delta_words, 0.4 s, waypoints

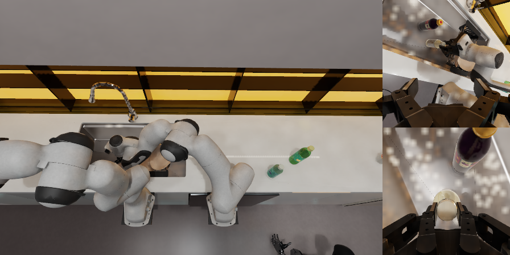R -447 1231 445, -19 98 7, 38 1 92, 30. L -679 849 292, 56 79 27, 70 -62 35, 85. Camera 1195, 2 87 49, 100 -2 0

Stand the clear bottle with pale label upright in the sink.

R left 1 down 11 tipaway 0 close 29 L right 0 tipaway 0
